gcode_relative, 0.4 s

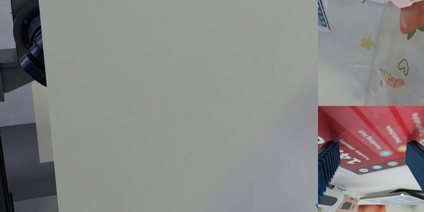R 436 -21 25, 11 63 -76, -99 17 -1, 49. L 581 -10 169, 21 -94 -27, 94 27 -20, 92. Camera -90 -1455 742, 28 88 -37, 95 -30 0

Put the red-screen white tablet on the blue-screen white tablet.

T1 G91 G1 X-3.7 Y1.3 Z0.0 A0.0 B0.0 C0.0 S49.6
